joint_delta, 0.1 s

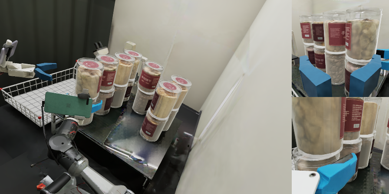R joints 88 26 -28 91 -61 42, 258 -133 328, 88 48 -4, 48 -88 -1, 120. L joints 6 45 -42 86 -55 49, 264 58 381, 61 -79 10, -79 -61 1, 120. Camera -252 -529 800, 84 21 -51, 39 -87 29

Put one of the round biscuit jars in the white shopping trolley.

R530505496484461506500 L500495496494495498500
